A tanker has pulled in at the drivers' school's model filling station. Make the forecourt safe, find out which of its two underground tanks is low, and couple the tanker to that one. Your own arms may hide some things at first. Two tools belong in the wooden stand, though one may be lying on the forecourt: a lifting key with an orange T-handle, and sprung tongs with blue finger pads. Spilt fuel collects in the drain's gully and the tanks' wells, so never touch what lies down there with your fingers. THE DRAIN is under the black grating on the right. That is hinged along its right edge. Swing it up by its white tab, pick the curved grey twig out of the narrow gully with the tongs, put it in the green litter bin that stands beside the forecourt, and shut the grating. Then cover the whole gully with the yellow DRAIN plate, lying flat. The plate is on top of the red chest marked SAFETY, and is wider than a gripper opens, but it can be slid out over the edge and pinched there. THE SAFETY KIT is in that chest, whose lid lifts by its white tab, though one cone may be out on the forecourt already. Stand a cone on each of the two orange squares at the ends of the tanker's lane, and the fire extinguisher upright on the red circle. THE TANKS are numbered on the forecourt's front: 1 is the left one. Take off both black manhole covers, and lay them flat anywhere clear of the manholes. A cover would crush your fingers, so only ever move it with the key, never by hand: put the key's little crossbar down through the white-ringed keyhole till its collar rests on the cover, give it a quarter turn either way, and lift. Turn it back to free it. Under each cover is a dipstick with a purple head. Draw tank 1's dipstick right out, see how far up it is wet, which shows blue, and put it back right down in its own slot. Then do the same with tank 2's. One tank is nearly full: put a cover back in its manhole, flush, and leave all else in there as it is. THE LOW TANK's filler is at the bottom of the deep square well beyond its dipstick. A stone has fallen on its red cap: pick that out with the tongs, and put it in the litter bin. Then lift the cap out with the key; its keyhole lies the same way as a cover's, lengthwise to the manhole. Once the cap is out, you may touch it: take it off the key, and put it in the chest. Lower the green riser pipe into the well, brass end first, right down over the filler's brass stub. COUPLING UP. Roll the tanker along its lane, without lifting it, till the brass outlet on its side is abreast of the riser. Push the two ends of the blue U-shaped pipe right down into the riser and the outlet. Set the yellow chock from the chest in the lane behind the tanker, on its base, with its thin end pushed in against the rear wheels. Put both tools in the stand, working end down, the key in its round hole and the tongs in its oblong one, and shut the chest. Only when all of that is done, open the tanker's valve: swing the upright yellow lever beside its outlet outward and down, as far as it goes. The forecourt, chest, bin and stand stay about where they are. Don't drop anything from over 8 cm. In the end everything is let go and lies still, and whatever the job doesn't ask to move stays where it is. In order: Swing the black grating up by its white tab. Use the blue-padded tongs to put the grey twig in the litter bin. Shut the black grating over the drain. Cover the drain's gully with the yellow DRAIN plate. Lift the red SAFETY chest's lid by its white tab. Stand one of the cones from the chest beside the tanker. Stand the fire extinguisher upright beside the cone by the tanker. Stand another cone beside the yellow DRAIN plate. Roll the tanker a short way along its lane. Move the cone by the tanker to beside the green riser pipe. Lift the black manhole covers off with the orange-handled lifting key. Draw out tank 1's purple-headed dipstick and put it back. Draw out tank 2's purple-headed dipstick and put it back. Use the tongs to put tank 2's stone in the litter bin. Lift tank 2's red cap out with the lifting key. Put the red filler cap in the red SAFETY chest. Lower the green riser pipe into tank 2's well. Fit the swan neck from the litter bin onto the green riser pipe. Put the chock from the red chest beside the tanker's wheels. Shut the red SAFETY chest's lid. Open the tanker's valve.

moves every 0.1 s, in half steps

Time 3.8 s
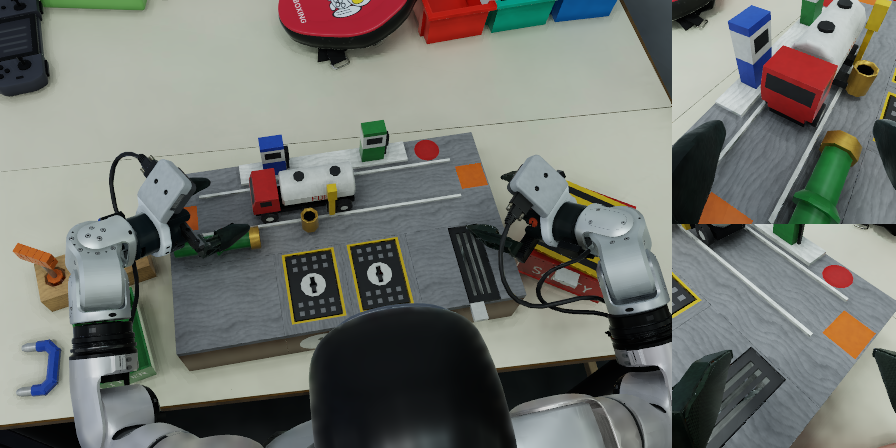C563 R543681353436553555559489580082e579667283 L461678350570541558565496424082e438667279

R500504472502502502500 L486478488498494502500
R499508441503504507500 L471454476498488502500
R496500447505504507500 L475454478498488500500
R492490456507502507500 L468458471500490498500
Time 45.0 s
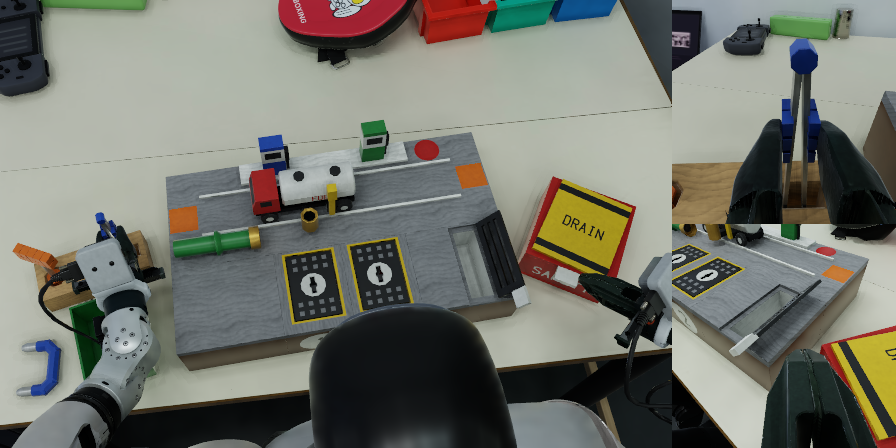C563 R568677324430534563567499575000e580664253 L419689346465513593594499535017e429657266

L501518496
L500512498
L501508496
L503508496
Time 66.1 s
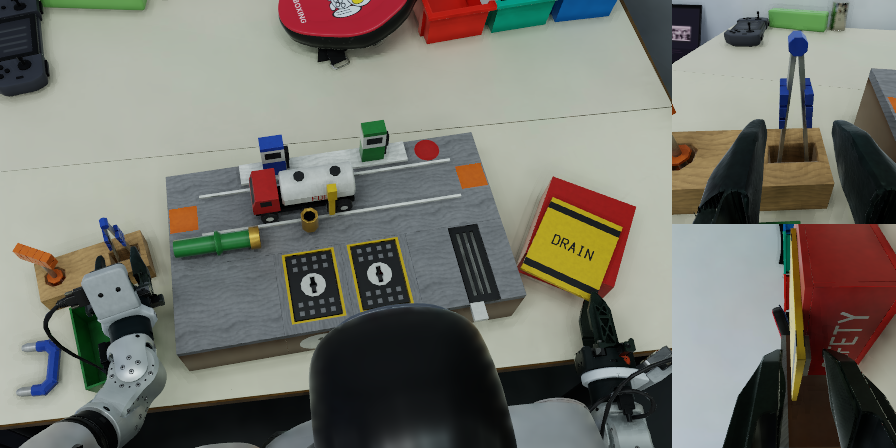C563 R579698327499501600501600499023e551685253 L422689338466514593594499534035e428655262

R498502512
R499502508
R499502506e494504511
R497500504502500500477e494504511
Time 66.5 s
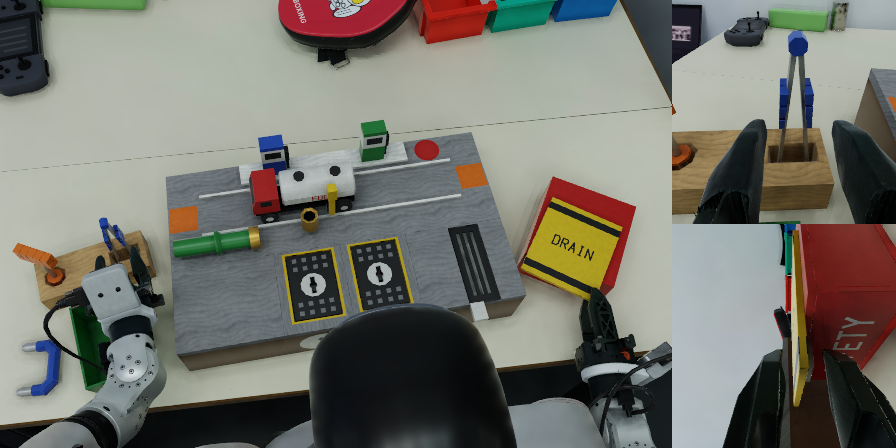C563 R579698328499500600500600500023e551685254 L422689338466514593594499534035e428655262

R498504502500500498477
R496510499496500497489
R498506500
R496504501
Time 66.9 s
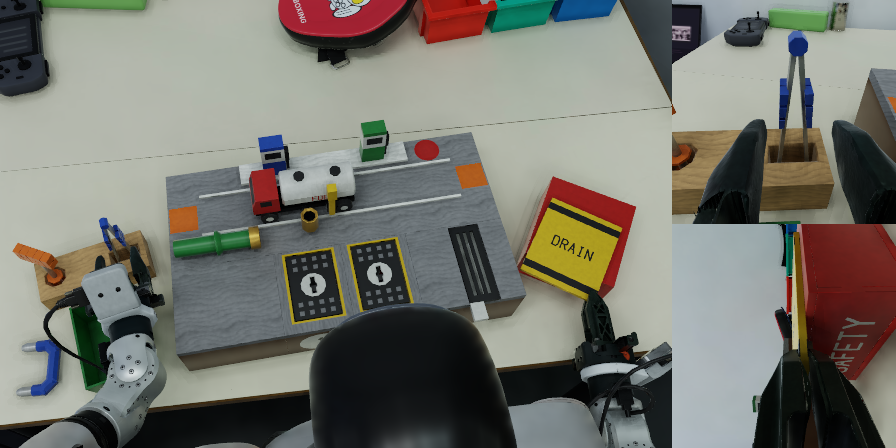C563 R579697328499499600500600501005e550685255 L422689338466514593594499534035e428655262

R498504502
hold
hold
hold
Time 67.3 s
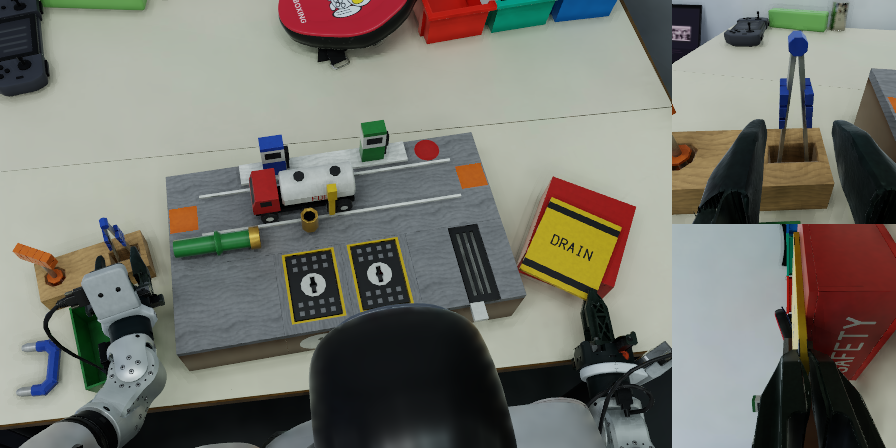C563 R579697329499499600501600501005e550685255 L422689338466514593594499534035e428655262

hold
R500488500
R500474498
R498460500
R498450500
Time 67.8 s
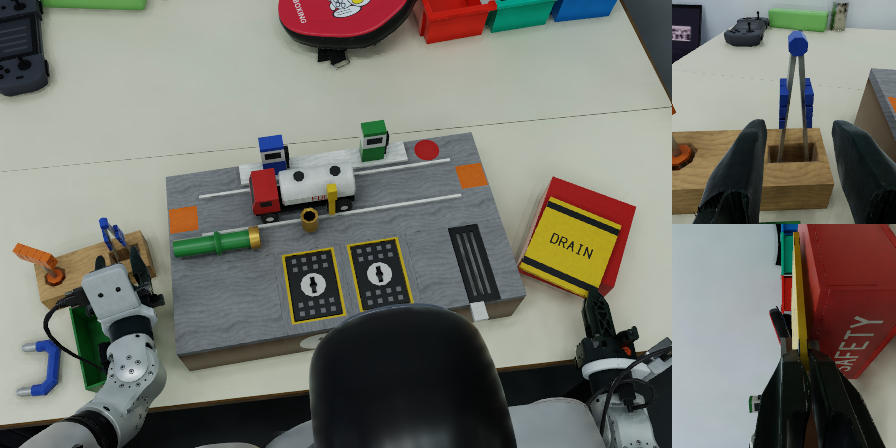C563 R579695329499504600502600496005e550685255 L422689338466514593594499534035e428655262

R492444501514488502495
R488446500518478499495
R478458499518470499495e532496515
R468466497518468501495e526498516
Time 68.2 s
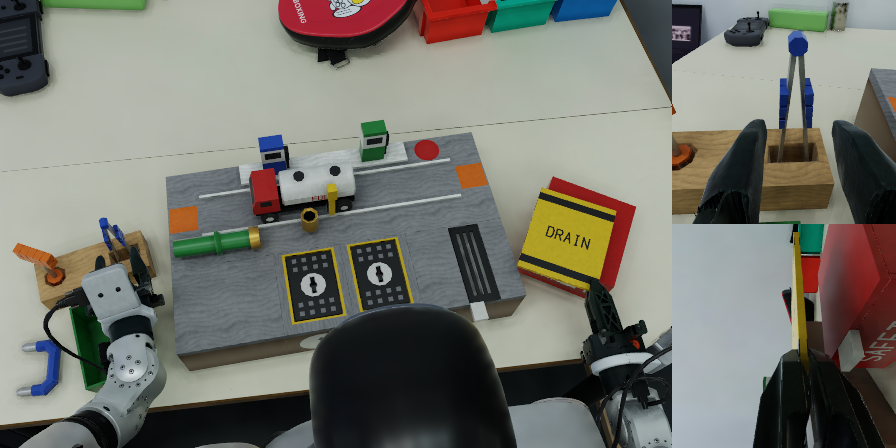C563 R576689329486497599503600503005e554685256 L422689338466514593594499534035e428655262

R466476495514468500495
R466486497508466497495
R464488499506466499495
R462492498504466501495
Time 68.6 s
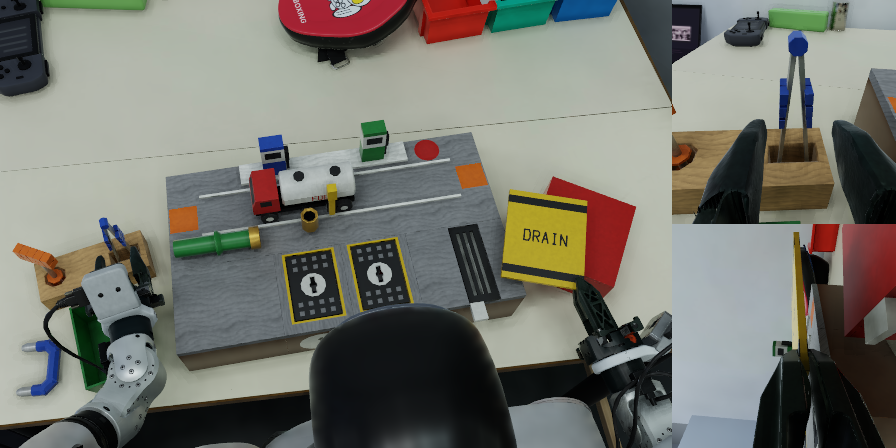C563 R570687328467494594504600508005e559683258 L422689338466514593594499534035e428655262

R462494498502466502495
R462494500500466502495
R474494500502478502495e531482496
R478498499499482504495e529482494
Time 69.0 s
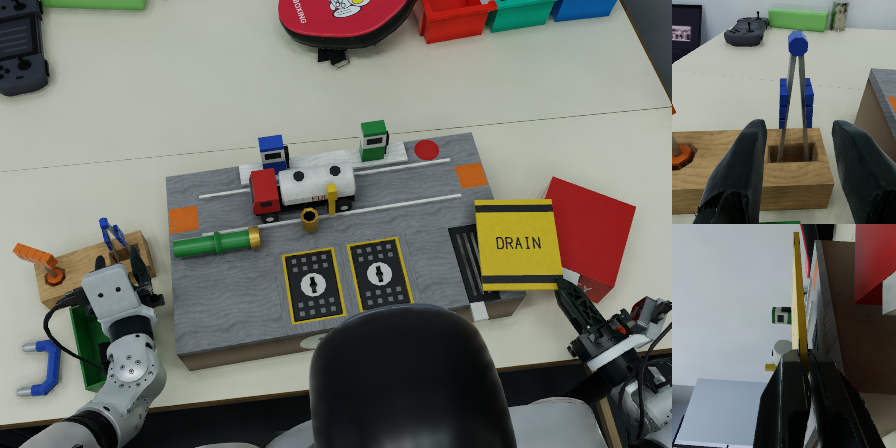C563 R564688328451497587504600506005e564681259 L422689338466514593594499534035e428655262

R482494501499484504495
R481488503501482506495
R488484502503486507495
R490490501501486506495
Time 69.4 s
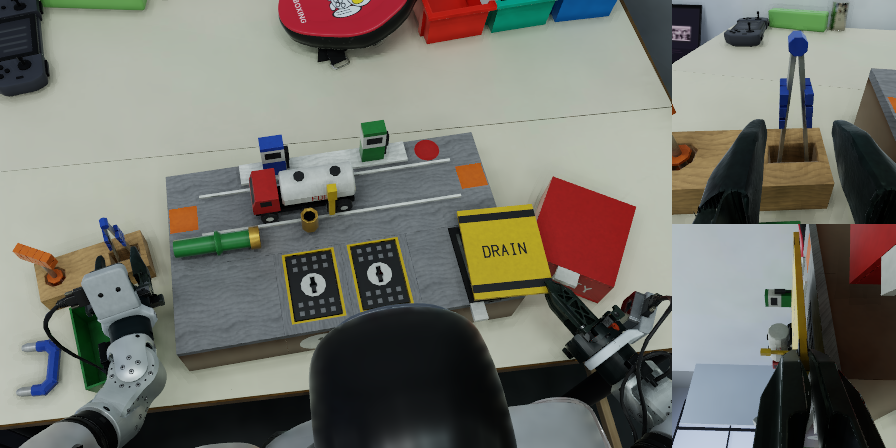C563 R561689328443499582502600503005e568679259 L422689338466514593594499534035e428655262

R492498501497486504495
R492506501493484503495e531478509
R496504501495488503495e530478504
R498498502499494504495
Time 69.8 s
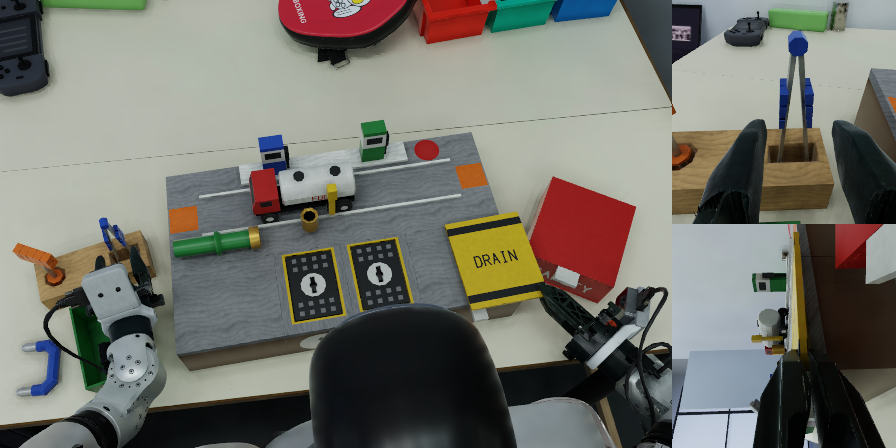C563 R560691327435504576503600498005e572676261 L422689338466514593594499534035e428655262

R499486504505500507495
R504484503505502505495
R506484503505502505495
R506484503505502505495
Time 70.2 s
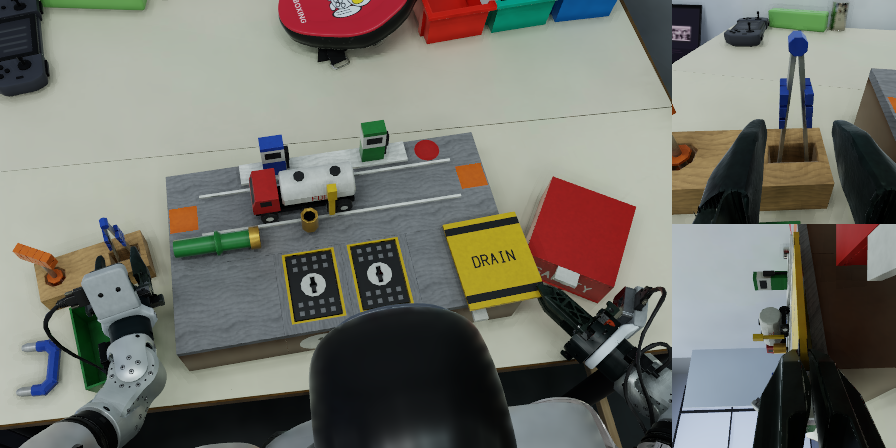C563 R560691327435503576502600498005e572676261 L422689338466514593594499534035e428655262

R504486503505502505495
R504490503
R502494502
hold
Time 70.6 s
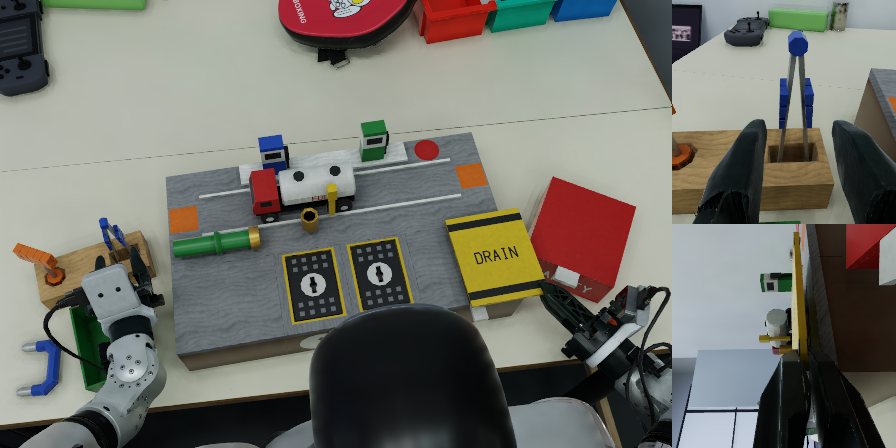C563 R560690328436500577500600500005e573676261 L422689338466514593594499534035e428655262

hold
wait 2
R500502502
R497502504500502500495
R497508504
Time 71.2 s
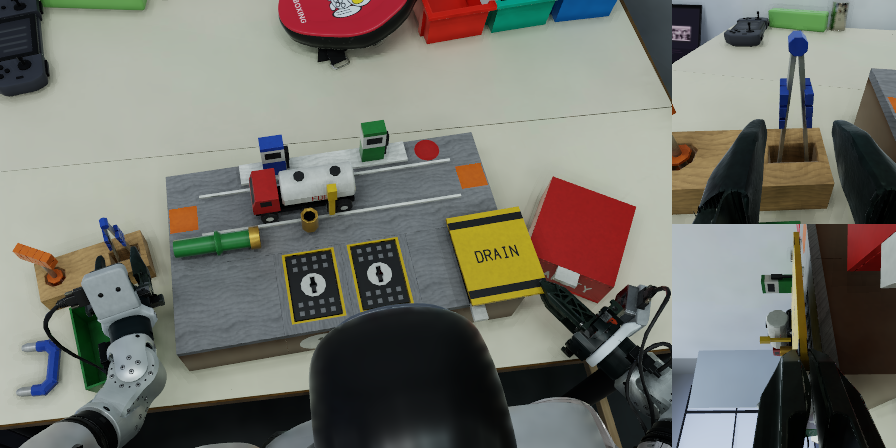C563 R560690328436500577500600500005e572676261 L422689338466514593594499534035e428655262

R498514502
R498516500
R498526498
R496522497495500495495
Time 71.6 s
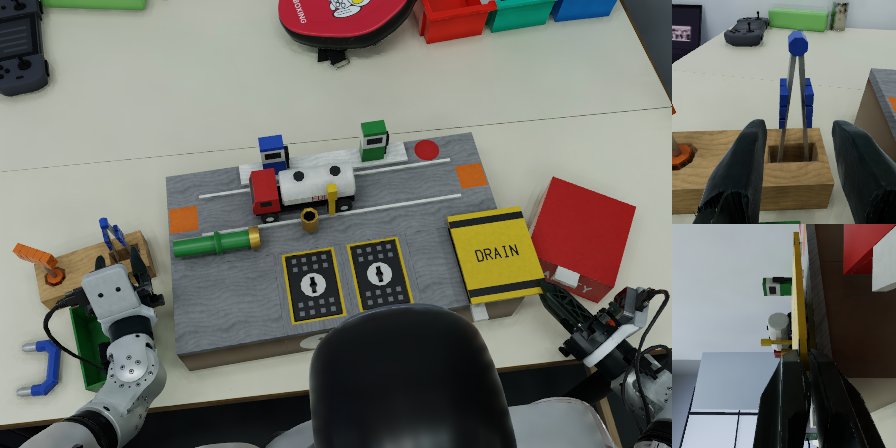C563 R560691328437498578499600501005e572676261 L422689338466514593594499534035e428655262

R496516499497500495495
R496512499497498495514e505496497
R498508498498498498514e507494497
R498508498496498499511
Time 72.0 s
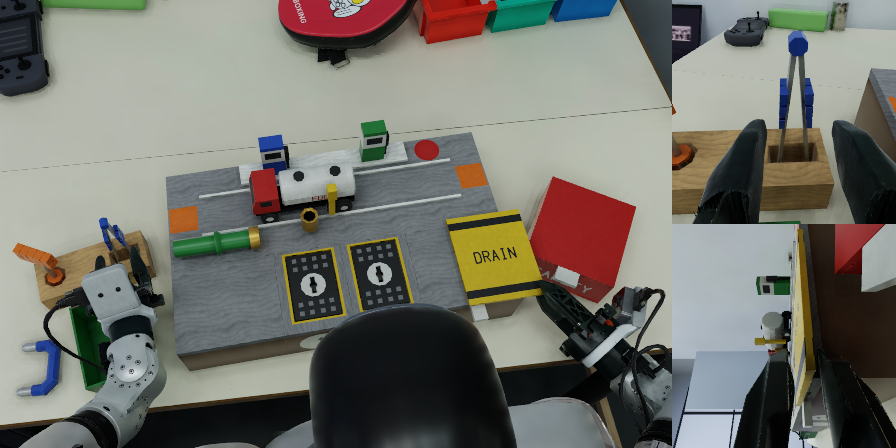C563 R560692329437500577501600501017e573676261 L422689338466514593594499534035e428655262

R498504498
R498504498
hold
hold
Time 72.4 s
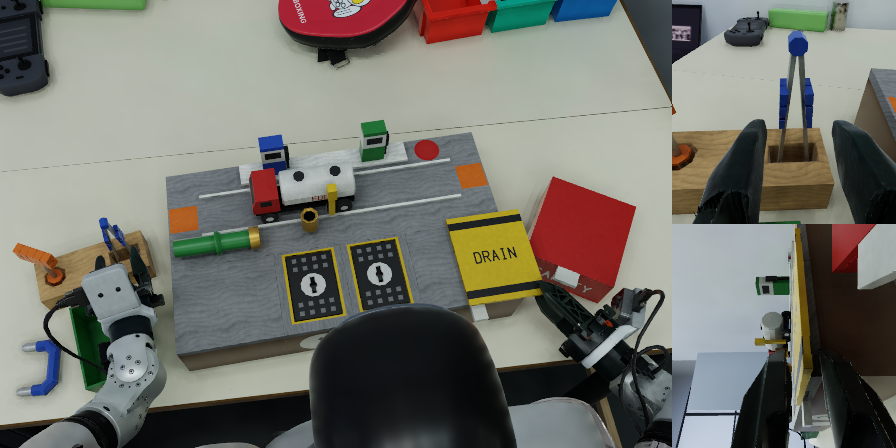C563 R560692328437500577500600500018e573676261 L422689338466514593594499534035e428655262

hold
hold
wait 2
R515500482
R532502464
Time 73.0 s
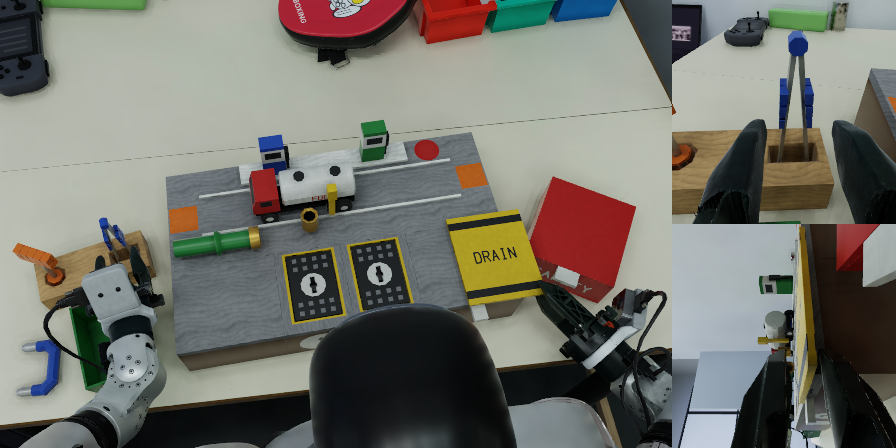C563 R561691327437498577499600501018e573675260 L422689338466514593594499534035e428655262

R529506468501504482500
R517514482499510465500
R507506495504514456500
R508502499505516454500
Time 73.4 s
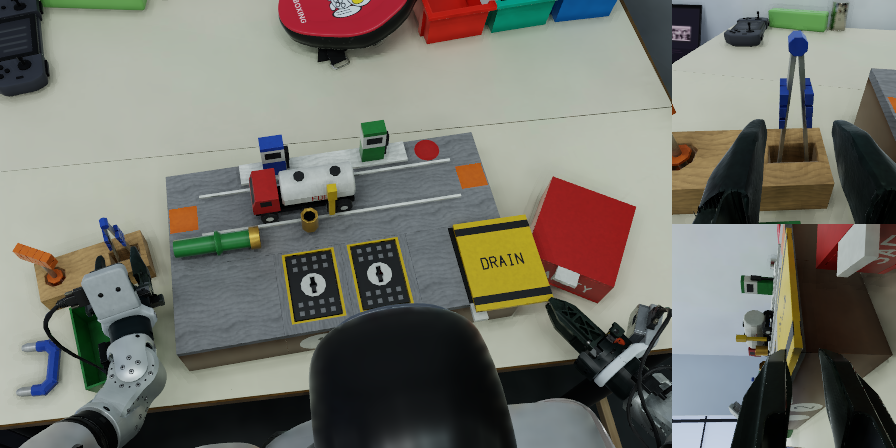C563 R563694323442510580517599500018e572674254 L422689338466514593594499534035e428655262

R508498503507516454481
R508498503507516454481
R510502503505516454493
R512508500503518452494
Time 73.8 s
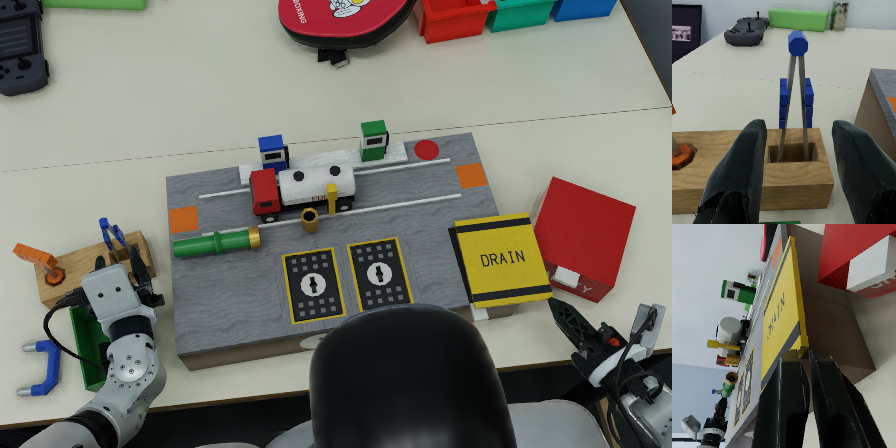C563 R563692323452518586539592502006e567675248 L422689338466514593594499534035e428655262

R516518498501518450495
R518524499500518447495
R516522500502516448500
R514528500501516450500
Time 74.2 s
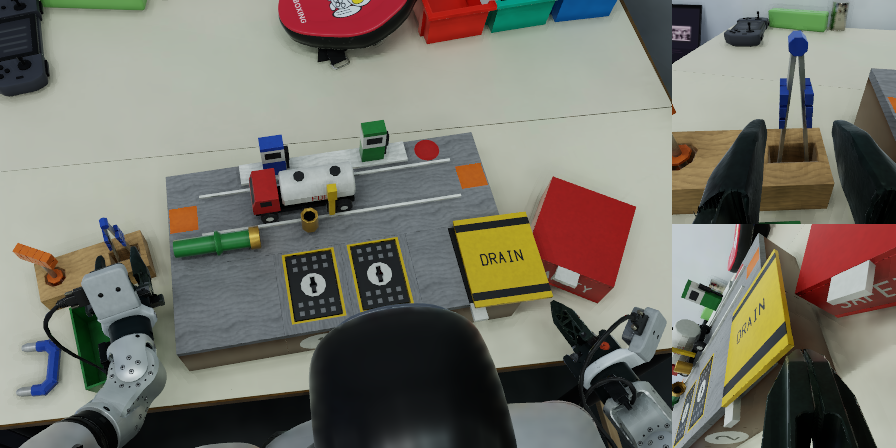C563 R565695324468528590563578498000e562676244 L422689338466514593594499534035e428655262

R514534502499516449500
R500500500500500500500
R500500500500500500500
hold
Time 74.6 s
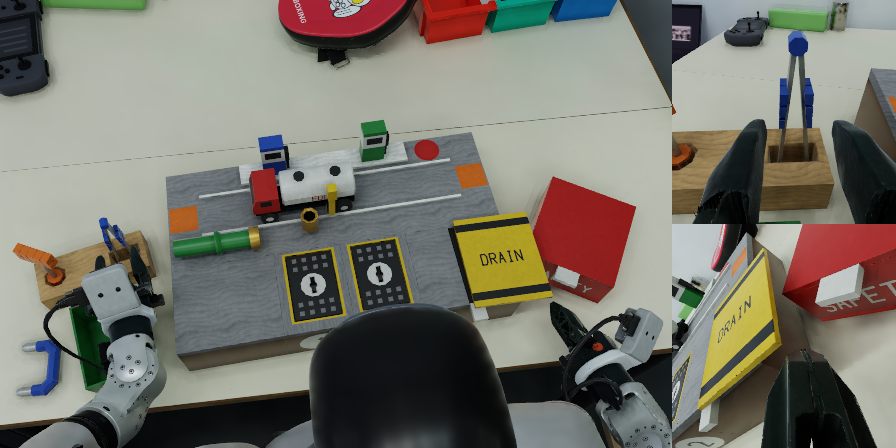C563 R566697324472530591569573497000e560677243 L422689338466514593594499534035e428655262

R502504498
R502506498499500494500
R503508496497500495500
R503508496
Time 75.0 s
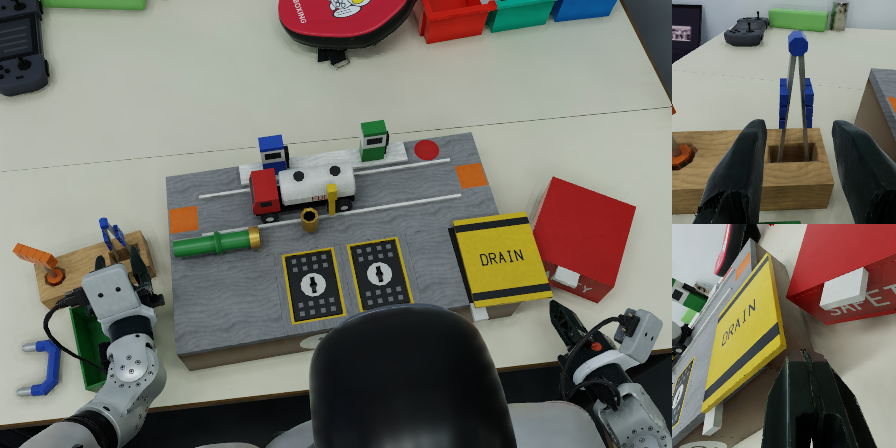C563 R565696324473528592568573498000e559677243 L422689338466514593594499534035e428655262

R507508483498494486500
R512506471500488474500
R513500478503484468500
R509496491505484468500
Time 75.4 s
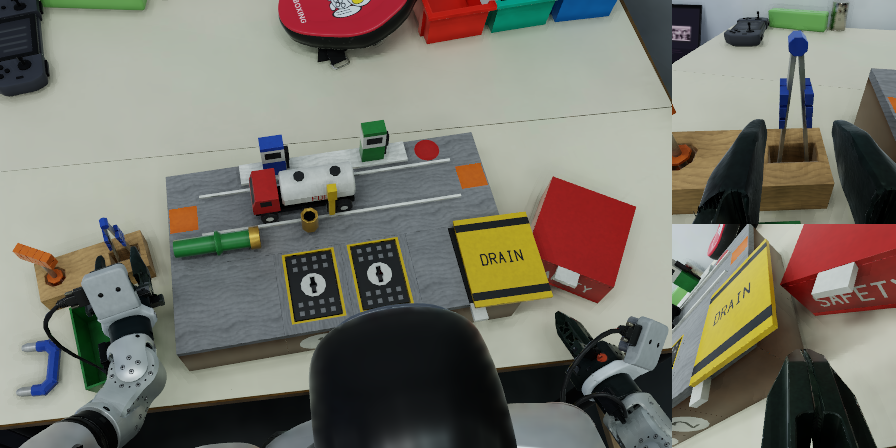C563 R567696321471532590577564503000e561674241 L422689338466514593594499534035e428655262

R509494509505484468500
R512494518503484466500
R511492532503482466500
R512492540503482468500
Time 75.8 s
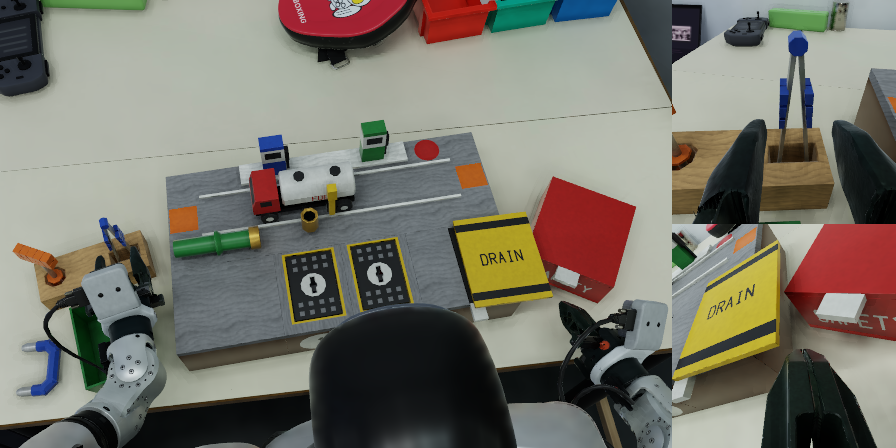C563 R568695323468535588586550512000e565673243 L422689338466514593594499534035e428655262

R510496542503484468500
R509500538503486468500
R505502535503486468500
R505502535503486468500
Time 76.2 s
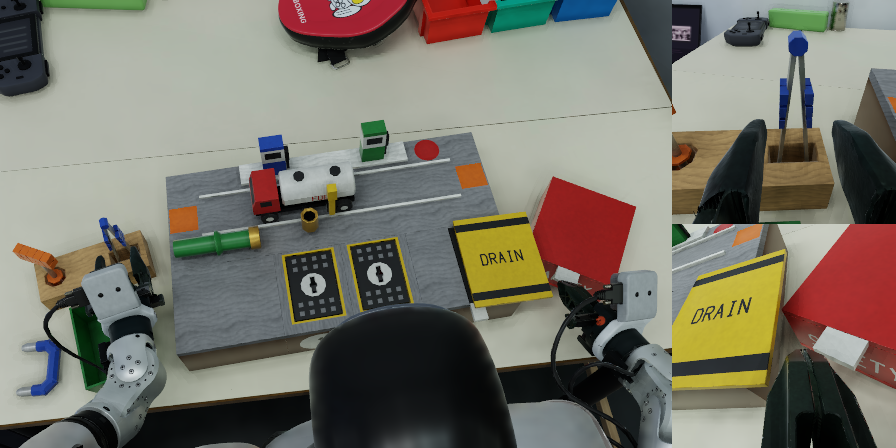C563 R568694331464540585592532524000e571673249 L422689338466514593594499534035e428655262

R503502535503486468500
R503502535503486468500
R501504533505484468500
R499504534505484466500
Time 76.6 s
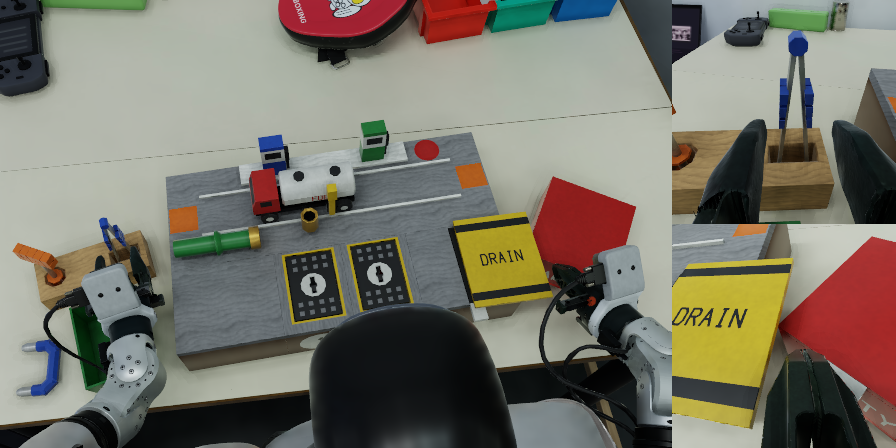C563 R567694337463544582593515534000e575672255 L422689338466514593594499534035e428655262

R495504534505484466500
R493502533505484466500
R493506519504492476500
R493506509502498486500
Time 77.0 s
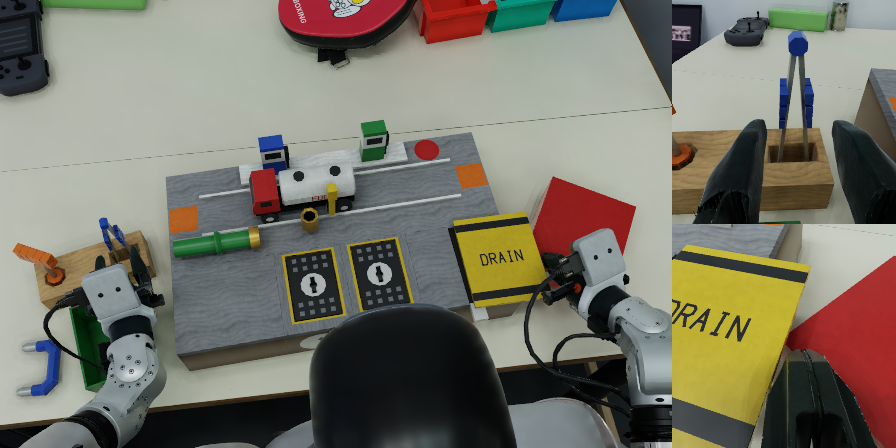C563 R565695341462549579590501543000e577671259 L422689338466514593594499534035e428655262

R490502502503502494500
R488498502
R494498501
R494498501
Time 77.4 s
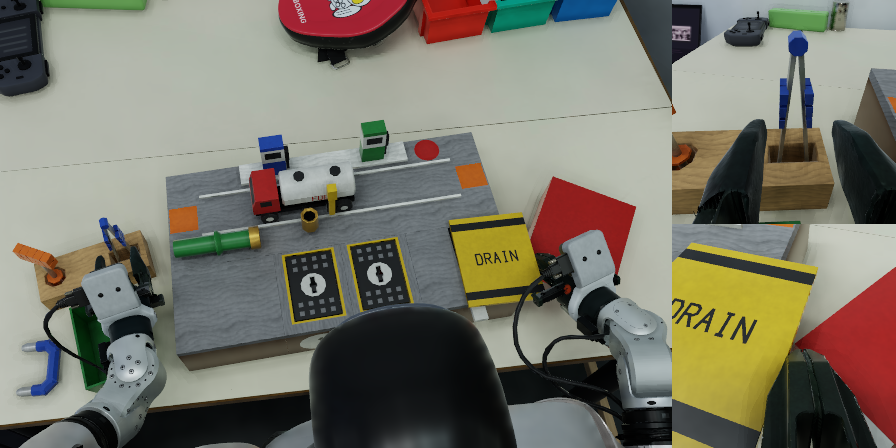C563 R562696340462548579590500543000e576672259 L422689338466514593594499534035e428655262

R492500501
R494500501
R494498501
R492498501
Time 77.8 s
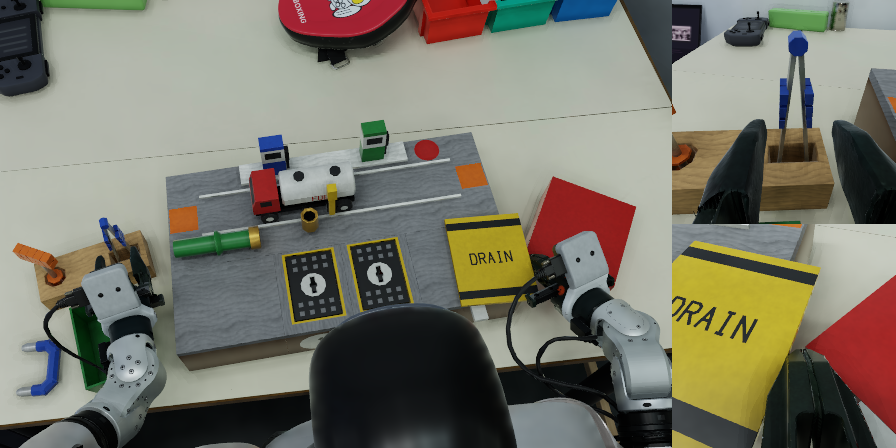C563 R560696340463548579590500543000e576672259 L422689338466514593594499534035e428655262

R492498501
R498500502
hold
R506498503
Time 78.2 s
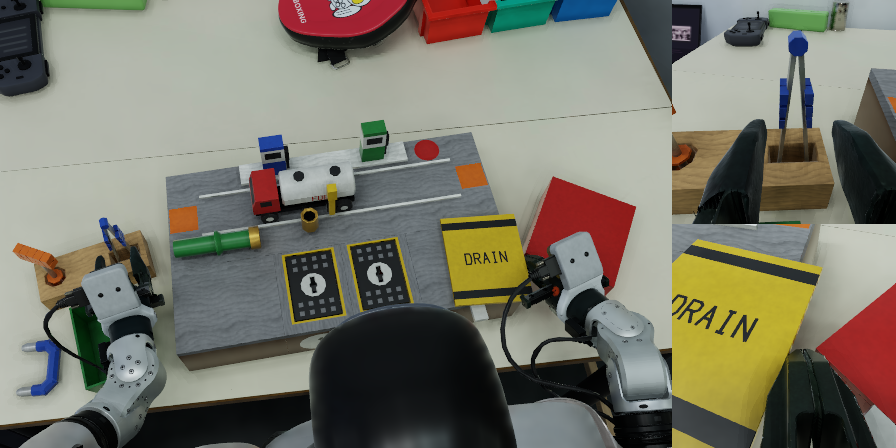C563 R559696340463549579590500543000e575673258 L422689338466514593594499534035e428655262

R506498503
R506498503
R506498503
R504498503
R504498503
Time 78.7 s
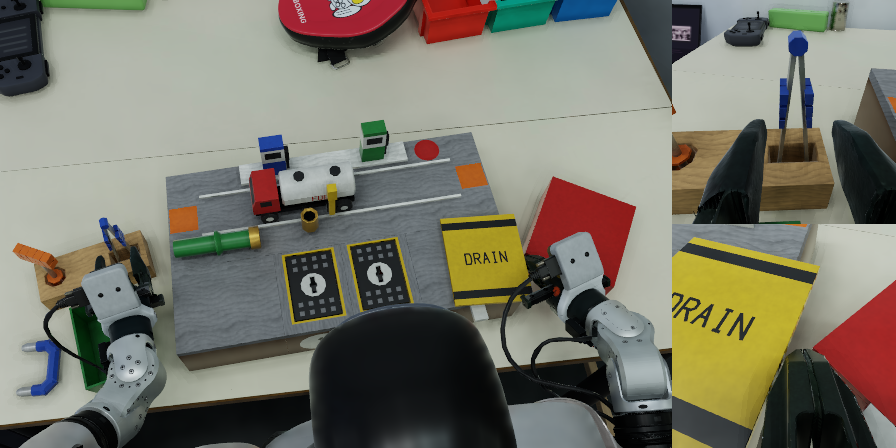C563 R559696340463549579590499543000e575673258 L422689338466514593594499534035e428655262

hold
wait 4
R513492494
R524486487
R529482480504512501500
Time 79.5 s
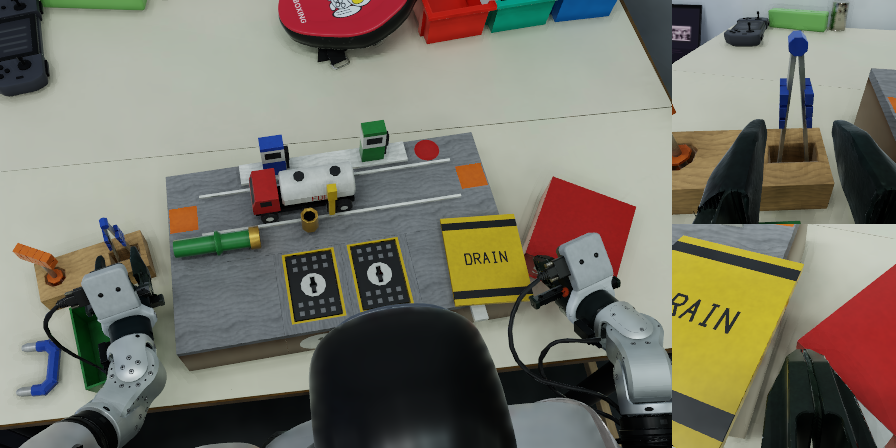C563 R562695339465549580591497541000e576672258 L422689338466514593594499534035e428655262

R526482477511524506500
R516484462517530509500
R516488448517532507500
R512496449520532503500
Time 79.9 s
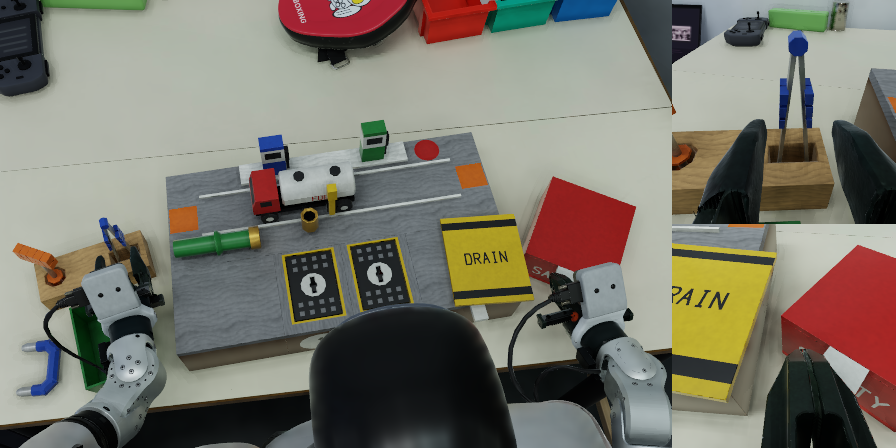C563 R567694332480541589597499522000e568673246 L422689338466514593594499534035e428655262

R510506459520532501500
R506520473520530501500
R503530480516530502500
R505548493516532502500
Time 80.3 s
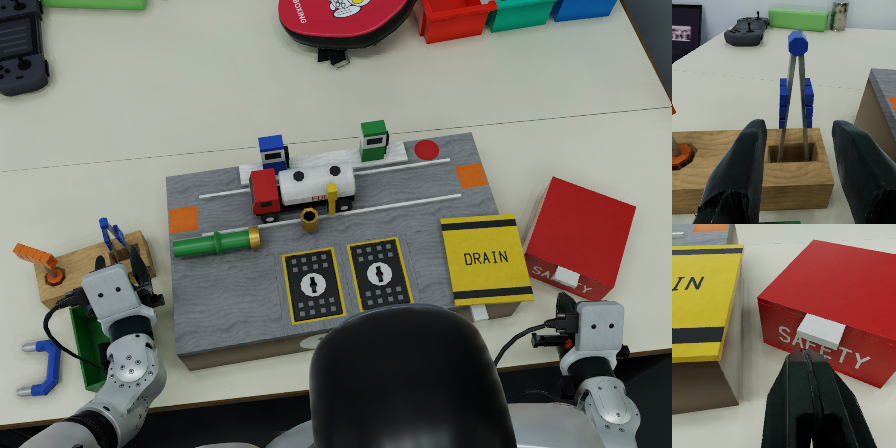C563 R569696327497532595600499503000e557675239 L422689338466514593594499534035e428655262

R502562500514532502500
R498546502508518501500
R492524499
R500502516
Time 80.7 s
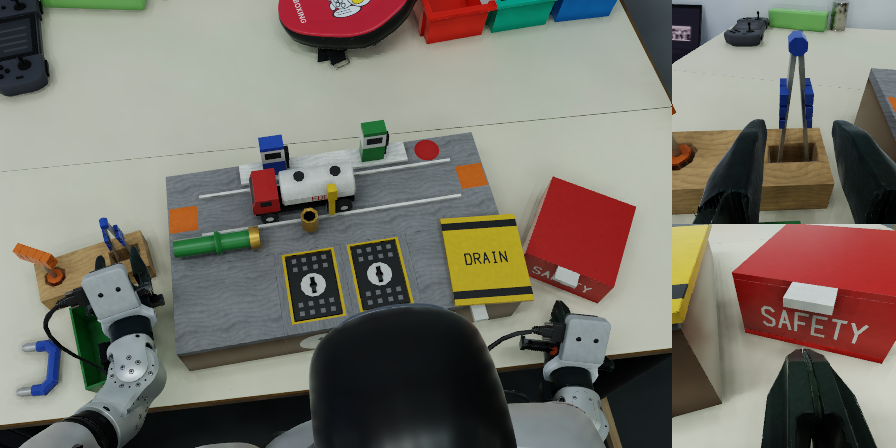C563 R571704327511526596599499489000e550679242 L422689338466514593594499534035e428655262

R507498535
R509498538
R508500525
R502498512
